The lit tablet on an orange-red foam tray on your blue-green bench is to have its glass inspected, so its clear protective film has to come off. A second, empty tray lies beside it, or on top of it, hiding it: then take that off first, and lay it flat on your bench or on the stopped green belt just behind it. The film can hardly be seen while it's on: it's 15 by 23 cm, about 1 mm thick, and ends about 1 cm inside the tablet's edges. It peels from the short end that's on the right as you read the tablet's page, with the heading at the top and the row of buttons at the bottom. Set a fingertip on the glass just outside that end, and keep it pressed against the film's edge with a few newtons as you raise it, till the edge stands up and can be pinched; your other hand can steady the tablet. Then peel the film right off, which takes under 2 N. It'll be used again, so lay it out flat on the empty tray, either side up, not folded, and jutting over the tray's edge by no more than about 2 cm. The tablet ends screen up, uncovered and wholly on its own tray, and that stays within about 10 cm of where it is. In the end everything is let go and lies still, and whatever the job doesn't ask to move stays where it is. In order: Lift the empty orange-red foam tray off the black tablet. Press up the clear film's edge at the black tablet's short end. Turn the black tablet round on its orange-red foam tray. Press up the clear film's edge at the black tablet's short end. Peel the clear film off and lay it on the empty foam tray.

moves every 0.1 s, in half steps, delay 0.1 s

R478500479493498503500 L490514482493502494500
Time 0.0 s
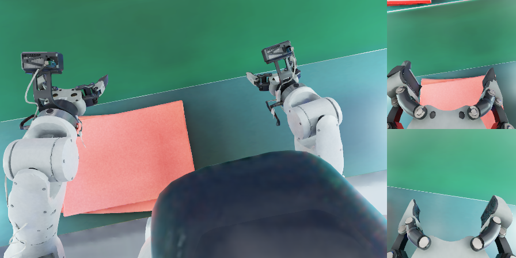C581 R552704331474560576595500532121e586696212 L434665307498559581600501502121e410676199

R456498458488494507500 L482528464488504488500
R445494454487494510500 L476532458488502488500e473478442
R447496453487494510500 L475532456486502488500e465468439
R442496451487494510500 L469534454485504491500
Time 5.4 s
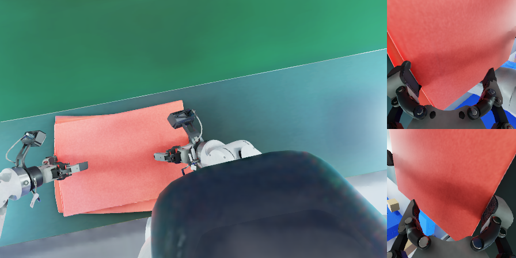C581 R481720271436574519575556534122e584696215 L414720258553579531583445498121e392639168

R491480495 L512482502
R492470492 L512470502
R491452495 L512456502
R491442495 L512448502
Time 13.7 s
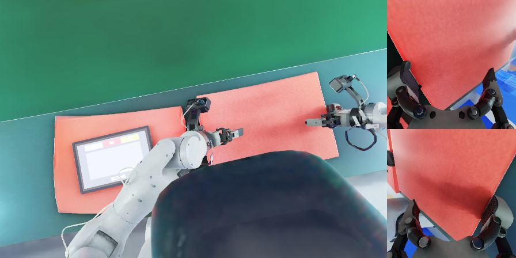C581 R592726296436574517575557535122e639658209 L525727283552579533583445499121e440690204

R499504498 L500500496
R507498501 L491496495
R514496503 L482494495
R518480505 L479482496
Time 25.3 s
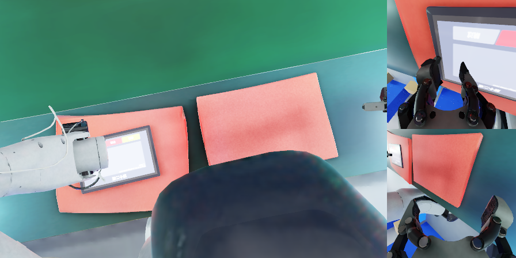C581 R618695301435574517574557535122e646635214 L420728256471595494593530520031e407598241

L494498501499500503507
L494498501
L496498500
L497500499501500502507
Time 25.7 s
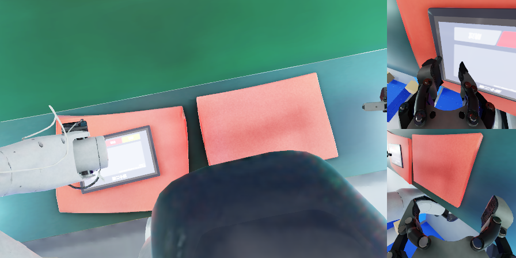C581 R618695301435574517574557535122e646635214 L419728256470595494593531520029e407598241

hold
hold
L501500497500500500507
hold
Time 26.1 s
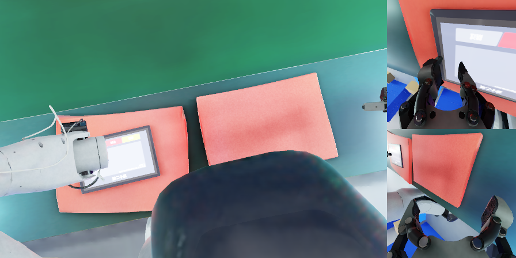C581 R618695301435574517574557535122e646635214 L419728256469595494593531520026e407598241

hold
hold
hold
L500496500500500500514
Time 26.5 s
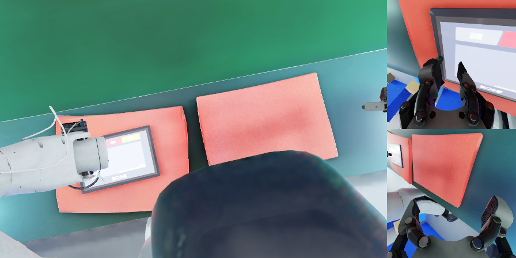C581 R618695301435574517574557535122e646635214 L419728256469595494593531520025e406598241

L500490500
L501494502504500483506
L502502504508500468500e482472462
L496502500508498464504e473476453
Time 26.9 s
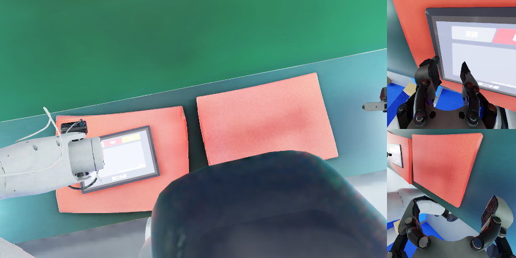C581 R618695301435574517574557535122e646635214 L421728256482598497596519520036e404596236

L492502501509498466505
L492502501508496464511
L494504501508498464508
L492506501505498481505
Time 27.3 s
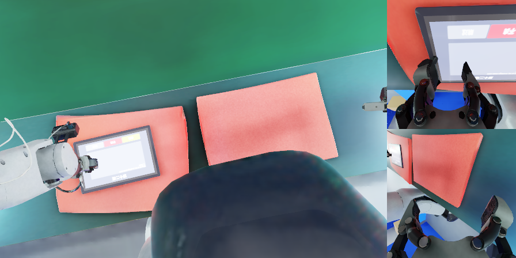C581 R618695301435574517574557535122e646635214 L421728256509600503597491520046e399594228

L492508501
L499506503
L498506501
L498504501
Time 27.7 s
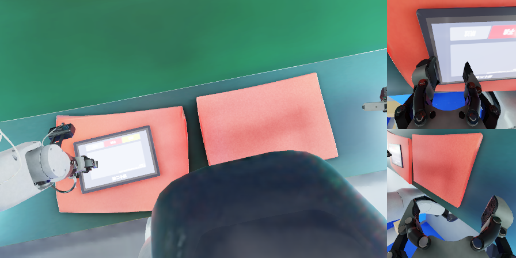C581 R618695301435574517574557535122e646635214 L420729256511599503597489521047e397595225

L498504501
L498504501
L498504501
L498504501
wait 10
L498504501501500502500
L498504501501500506500
L498504501501500506495
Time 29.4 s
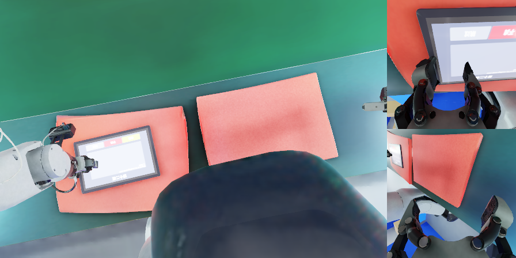C581 R618695301435574517574557535122e646635214 L420730256509600503597491522047e397595226

L498504501500502504495
L500500500499502503494
L503500501499500503494
L503496501499500503494
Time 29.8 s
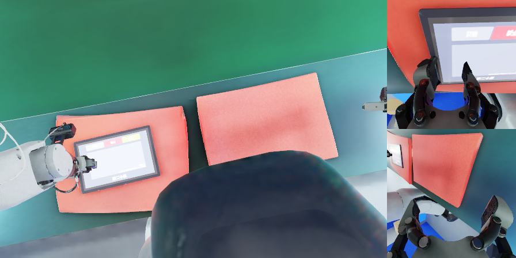C581 R618695301435574517574557535122e646635214 L419729256506600502597494522041e397595227

L504496500501502502494
L506498499501502502494
L506500499499502503494
L504498500499500503494
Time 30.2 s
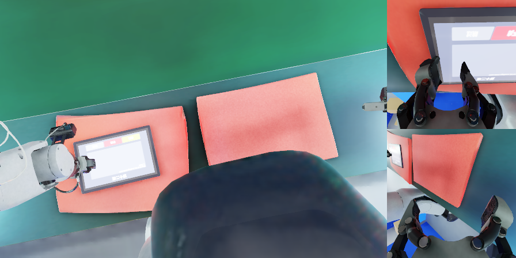C581 R618695301435574517574557535122e646635214 L420729256504600502598496522034e398595227

L504498500501500502494
L503498501501502502494
L503498501499502503495
hold
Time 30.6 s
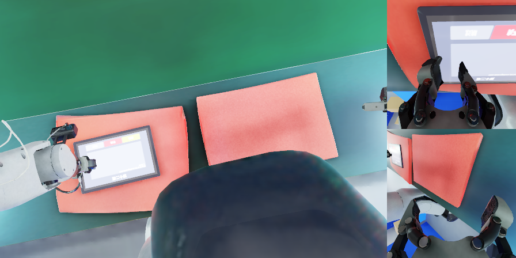C581 R618695301435574517574557535122e646635214 L420729256503600502598497521027e398595228

hold
L499500498498500505500
L500500500498500505500
L503498503500500504500
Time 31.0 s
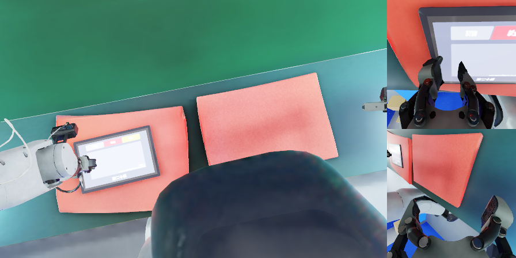C581 R618695301435574517574557535122e646635214 L420729256501600501598499521026e399594229

L500498500499500507500
L500498500499500507500
hold
hold
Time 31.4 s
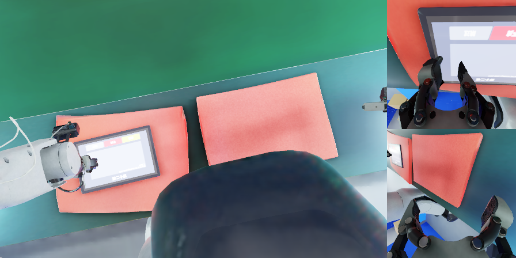C581 R618695301435574517574557535122e646635214 L420729256498600501598502521026e400594230

hold
hold
hold
hold
hold
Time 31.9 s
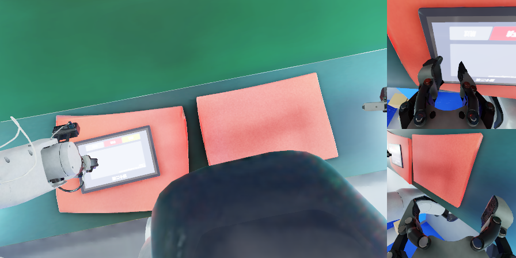C581 R618695301435574517574557535122e646635213 L420729256497600500598503521026e400594230

hold
R470504496500500500493 L500498500
R441508489499500498493 L500494500
R431510482499498498495 L500494500
R433512481499498498493 L500496500
R430512480499500498494
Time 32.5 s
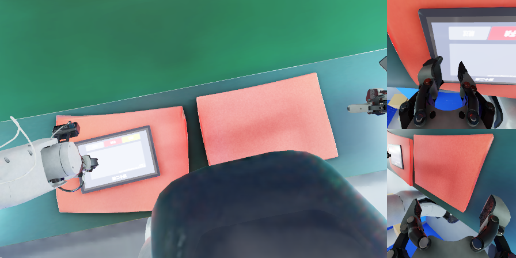C581 R606697299436575517575556535114e646635211 L421728256497600501598503521026e400594230

R433512481
R432510479498498501493
R429512481497498499493
R431512482497498499495
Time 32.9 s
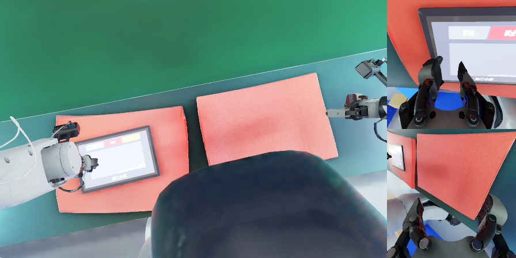C581 R592699296436575517575556535105e646636209 L421728256497600501598503521026e400594230

R430510480497498499493e498510501
R429512481499500498494e499512503
R430506484
R432508484500498500493
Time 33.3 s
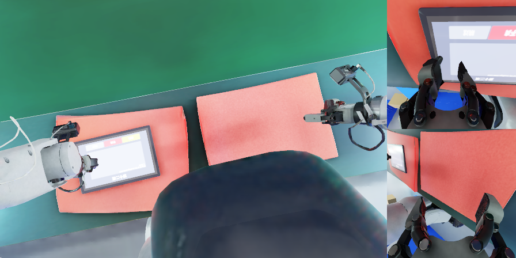C581 R579701293437576517576555534099e646636211 L421728256497600501598503521026e400594230

R427510483497498499493
R430510480497496499495
R430510480499496498493
R429512481499498498494
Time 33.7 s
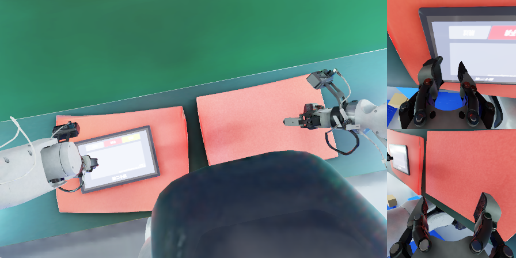C581 R565702291438576517577555534091e646635216 L421728256497600501598503521026e400594230

R430512478
R430512478497498499493
R428512479497498499493
R431510477497496499495
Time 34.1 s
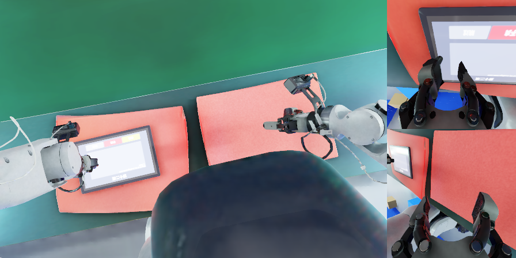C581 R551704288438577517577555533083e646632226 L421728256497600501598503521026e400594230

R431512477497496497493 L498500501501500497507
R428512479498496496493 L498498501500500496507
R431512477499494498495 L499498503502500495505
R431514475497496499493 L500500504502500495507
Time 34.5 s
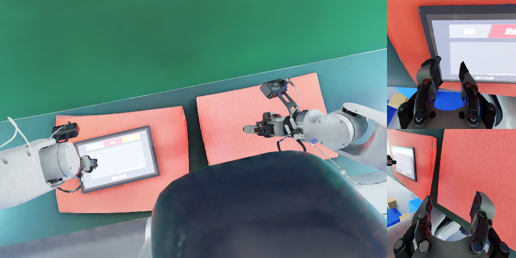C581 R536706285439577516577554533075e641627244 L421728256500600501598500521033e399593229

R430514478497498497494e450468602 L499500503501500493507
R431512475498496496500e444470598 L499500503502500495505
R434512478500494496493 L498500501502500495508
R430512478498494496493 L500500500501500493507
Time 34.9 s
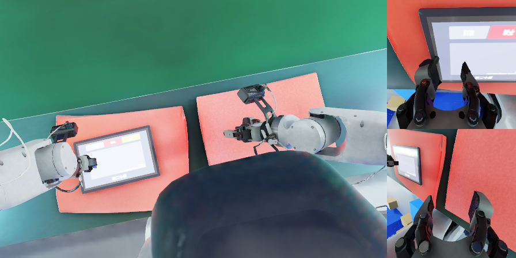C581 R524708282440578515578554532069e632624260 L421728256503600502598497521040e399593228

R431512482499496498495 L498498501500500496505
R431512482499498498493 L497498503500500496507
R430512480499498498494e413490572 L499500503501500493507
R430510480e408484566 L498500501502500495505
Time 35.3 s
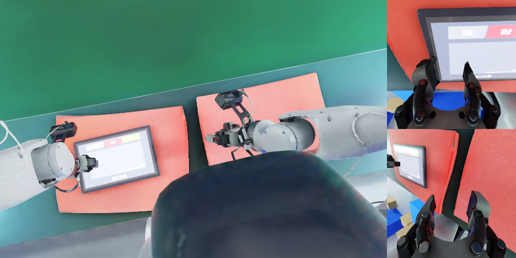C581 R510710279440579515578554531060e619624273 L420727257506600502597493521050e398593227

R432512484501496497493 L498502501
R427512483501496497493 L501504502
R429510483499496498495e411498541 L500506500
R431514482499498498493e407492536 L502506499
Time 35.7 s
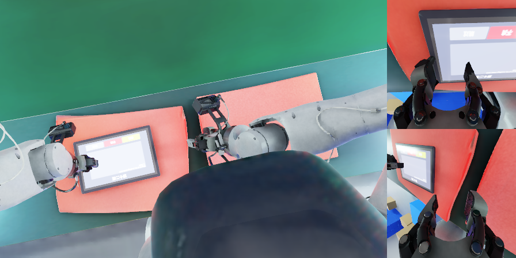C581 R497712276441580513579553532053e602624283 L420728256507600502597493521051e398594226

R431516486501498497494 L501504502
R434516483499498498495 L501504502
R434520483e411502516
R435524485e407496512
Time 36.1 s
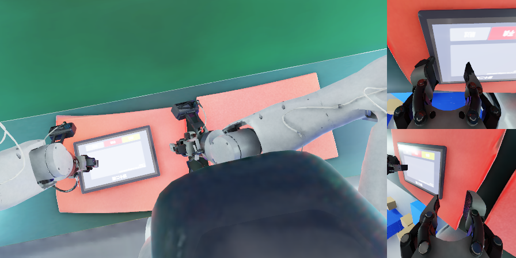C581 R484715273442580513579552531047e586625288 L420729256507600502597493522051e398594226

R440524487
R464514492
R472514490e447486499
R474518496e442478497
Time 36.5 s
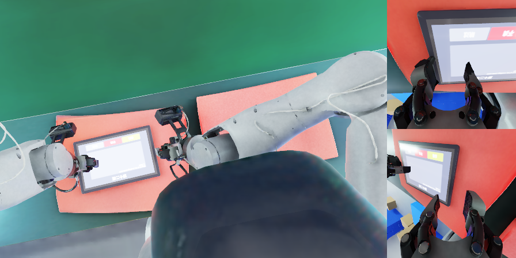C581 R475719271442580513579553531047e574625289 L420729257507600503597492521051e398595226

R475518498
R480516498
R483514496e458484494
R486512497e455472491
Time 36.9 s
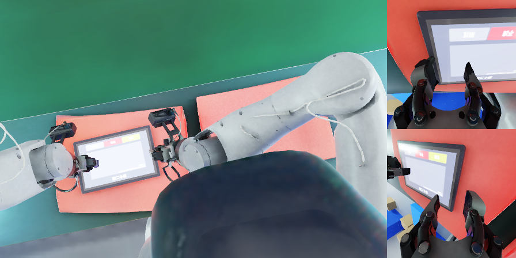C581 R471722270442580512579553531047e566623288 L420729257507600503597492521051e397595226

R490508502
R491508504
R490508502e468482492
R489510500e462478488
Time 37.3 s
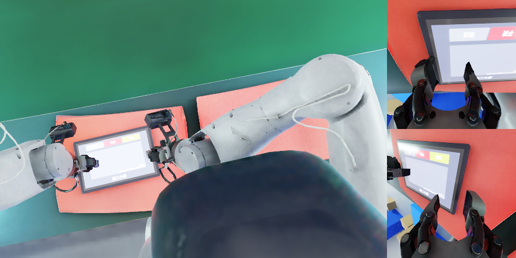C581 R469723269442580512579553531047e560620287 L420729257507600503597492521051e397595226

R494506502
hold
Re492492497
Re492492497
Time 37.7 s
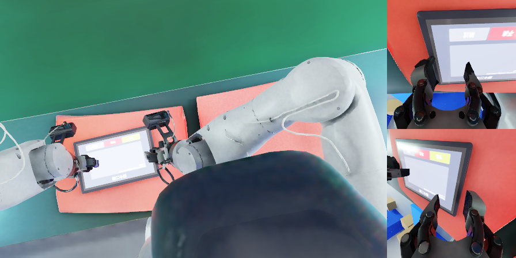C581 R468724269442580513579552532047e556618286 L420729257507600503597492521051e397595226

hold
hold
hold
R494506501 L500500500501500493500
R489512500 L500498500503500488500
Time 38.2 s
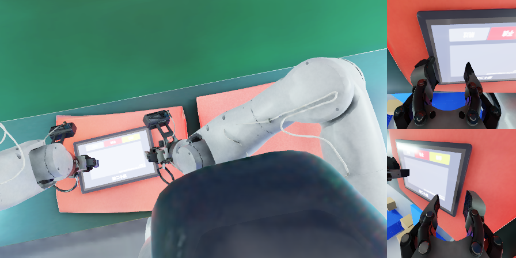C581 R467725270442580514579552533047e554617285 L421729257511599504597488521051e397595225

R490514498e472494490 L495498498502498490500
R491512493e468490487 L495500498
R490508498 L497502499
R492504497 L497502499
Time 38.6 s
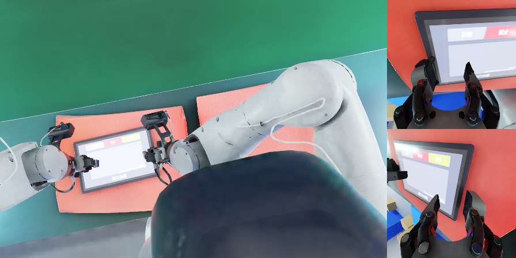C581 R465726270442580513579552533047e551617284 L421729257514599505597485521051e396595224

R495502498 L497502499
R494502496 L497504499
R494502496e483490492 L500504500
R496502495e483488492
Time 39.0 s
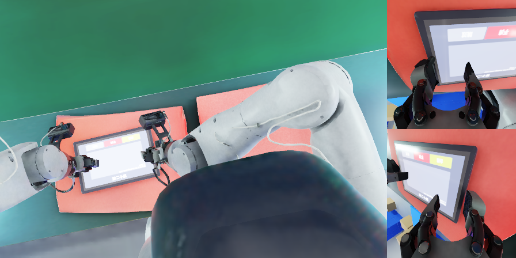C581 R464727270442580513579552532047e549617283 L421729257514599504597485521051e396595224

L503502501
L504502500
L504502500500500500495
L504500500500502500495
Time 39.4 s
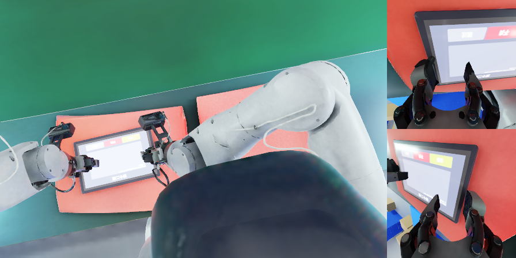C581 R464727269442581513579551533047e548616283 L421729257514599504597486521051e396596224

L504500500500502500495
L506500499500500500495
L507500501500500500495
L507500501501500497495
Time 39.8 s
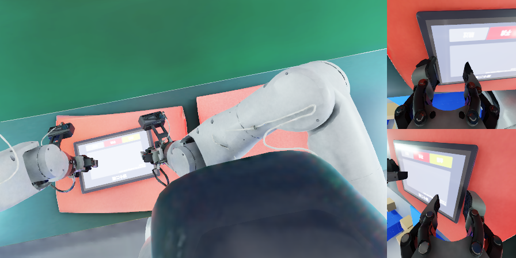C581 R464727269442581513579551533047e548616283 L420729257512599504597487522046e396596224

L509500501501502497495
L509500501501502497495
L510500502501500497495
L512500502501500497495
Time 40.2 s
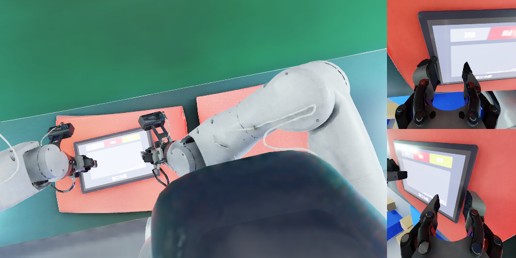C581 R464727269442581513579551533047e548616283 L420729257512599504597487521043e396595224

L512500502501500497495
L512500502501502497508
L512500502
L512500502
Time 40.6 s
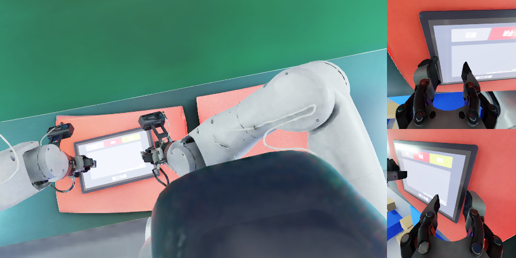C581 R464727269442581513579551533047e548616283 L419729257512599504597488522042e396595224

L513500501
L513500501
L513500501
L512500502
L512500502
L513500501
L513500501
L512500502
L512500502
L512500502
L513498501
L513498501
L512496502
L512496502
L512496502
L512496502
L511494500
